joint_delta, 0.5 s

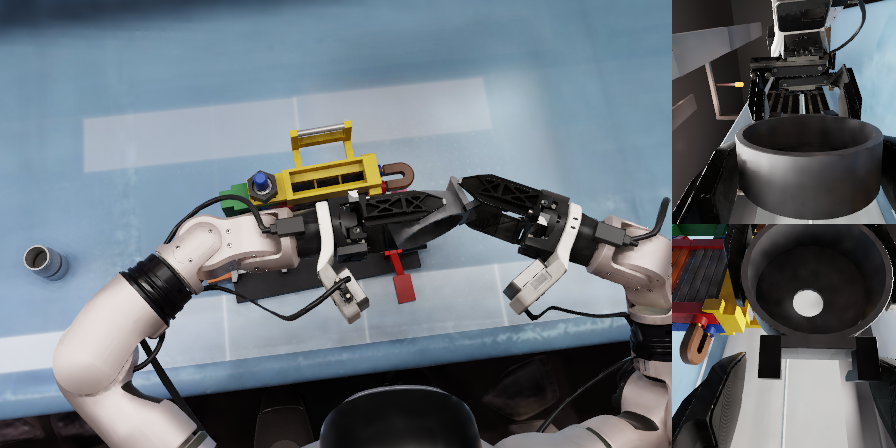R joints -27 -64 -9 -3 9 -46 45, 281 -114 323, 46 89 -5, 4 4 100, 66. L joints -97 59 -85 -2 -6 -39 9, 263 -72 326, 6 -100 3, -4 -4 -100, 74. Camera 86 37 952, 28 -3 -96, -10 -100 0

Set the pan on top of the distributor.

R541478458532552445530501 L500500500500500500500460
